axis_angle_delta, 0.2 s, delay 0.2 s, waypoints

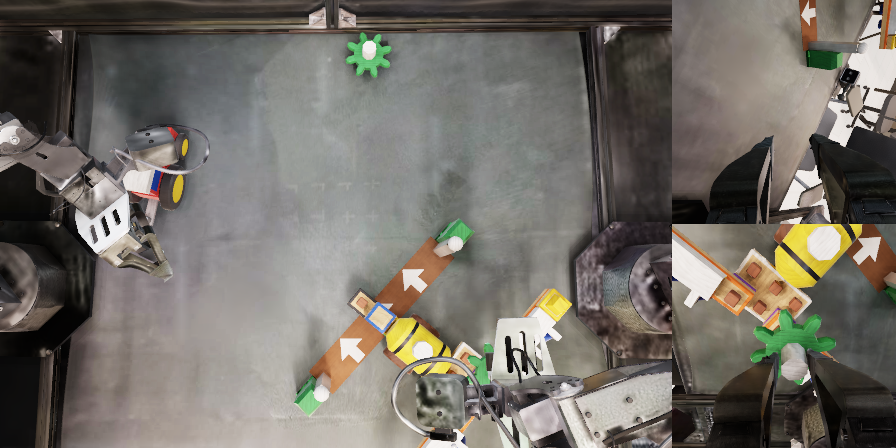R -106 -200 187, 0 0 -100, 100 3 0, 19. L 29 210 188, -51 -47 -72, -55 -47 69, 29. Camera -6 -8 861, 12 1 -99, 0 -100 -1

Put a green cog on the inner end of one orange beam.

right position: -0.8 -0.6 -0.4; rotation: 0.29 0.14 0.95 0.7; gripper: 0.0
left position: -0.2 0.2 -0.6; rotation: 0.74 0.67 0.00 1.8; gripper: 3.0
